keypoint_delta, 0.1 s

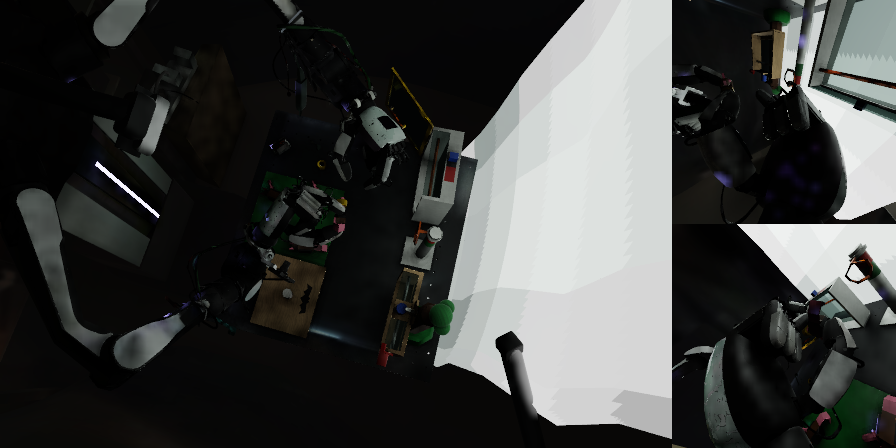R 0 975 272, 94 31 12, -12 66 -74, 23, tips 19 96 72, 20 48 77, 16 74 8, 35 72 0, 52 73 -14. L 41 994 359, -44 7 -89, 89 -8 -45, 29, tips 33 -96 69, 30 -40 70, 21 -72 11, 36 -69 -3, 50 -67 -14. Camera 1162, 0 97 26, 100 0 0

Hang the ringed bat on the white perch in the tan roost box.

R507499466494515499504481529t500500500 L492487499485515505483527519t500500500i500499500
